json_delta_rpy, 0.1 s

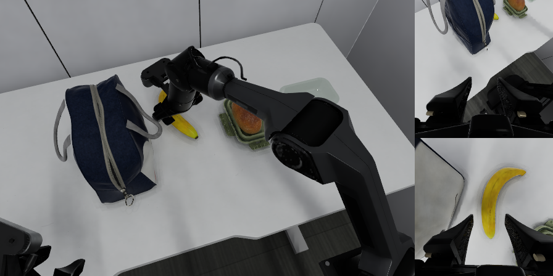R 472 -58 64, 29 13 -95, 43 -90 1, 63. L 161 193 184, 44 -33 -83, -60 -80 0, 54. Camera 30 -6 671, 49 -15 -86, -29 -96 0

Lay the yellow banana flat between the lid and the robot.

{"right": {"position": {"x": 3.1, "y": 1.1, "z": -11.2}, "rotation": {"roll": -0.1, "pitch": 0.0, "yaw": 0.1}, "grip": 0.62}, "left": {"position": {"x": 0.6, "y": -0.9, "z": 1.7}, "rotation": {"roll": -0.5, "pitch": -0.5, "yaw": 0.0}}}
